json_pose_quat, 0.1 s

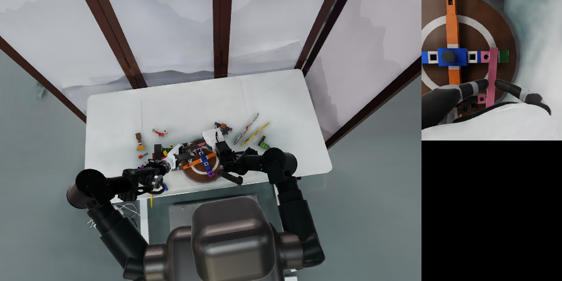R 475 28 86, -1 32 -95, 94 33 10, 8, tips -28 137 180, -34 163 189, -34 130 137, -57 133 135, -75 133 133. L 404 58 216, 22 -97 6, 84 16 -52, 24, tips 47 129 181, 54 169 189, 48 129 136, 70 130 131, 89 132 128. Camera 40 19 1244, 36 -2 -93, -8 -100 -2
{"right": {"position": [0.475, 0.028, 0.086], "rotation": [0.100, -0.563, -0.810, -0.131], "gripper": 0.008, "thumb": [-0.028, 0.137, 0.180], "index": [-0.034, 0.163, 0.189], "middle": [-0.034, 0.130, 0.137], "ring": [-0.057, 0.133, 0.135], "little": [-0.075, 0.133, 0.133]}, "left": {"position": [0.404, 0.058, 0.216], "rotation": [0.425, 0.265, 0.631, -0.593], "gripper": 0.024, "thumb": [0.047, 0.129, 0.181], "index": [0.054, 0.169, 0.189], "middle": [0.048, 0.129, 0.136], "ring": [0.070, 0.130, 0.131], "little": [0.089, 0.132, 0.128]}}

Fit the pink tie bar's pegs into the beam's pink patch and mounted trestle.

{"right": {"position": [0.474, 0.026, 0.082], "rotation": [0.097, -0.564, -0.810, -0.130], "gripper": 0.000}, "left": {"position": [0.405, 0.058, 0.216], "rotation": [0.426, 0.265, 0.631, -0.592], "gripper": 0.027, "ring": [0.069, 0.130, 0.131]}}
